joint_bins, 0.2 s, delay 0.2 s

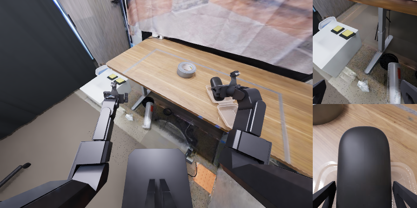R joints -13 16 -26 -88 -20 33 58, 600 -385 47, 78 11 -62, 13 -99 0, 75. L joints 7 -9 1 85 0 0 -34, 615 285 -34, 85 10 -52, 3 -99 -15, 100. Torso joints 40. Base. Camera 223 26 471, 52 -2 -85, -1 -100 2

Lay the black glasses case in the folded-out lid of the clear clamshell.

132 128 126 118 118 128 143 195 128 128 128 128 128 128 128 253 128 128 128 128
